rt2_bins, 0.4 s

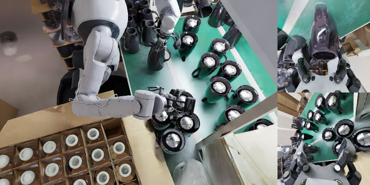R 358 -508 389, 78 24 -58, -19 -78 -59, 110. L 326 -38 216, -18 0 -98, -48 -87 8, 90. Camera 129 -823 1147, 4 45 -89, 100 -8 0

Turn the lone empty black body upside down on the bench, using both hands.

0 130 175 118 163 134 164 174 138 139 157 71 145 141 151
